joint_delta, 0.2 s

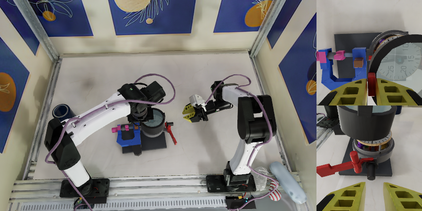R joints 4 105 62 -56 -69 -99, 274 -128 124, -13 93 -35, 99 13 -1, 17. L joints -52 97 90 -74 -13 -55, 240 64 180, 27 4 -96, 9 -100 -2, 8. Camera -175 -7 977, 51 0 -86, -3 -100 -1

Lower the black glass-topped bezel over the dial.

R500500500500500500499 L495474486524455513492
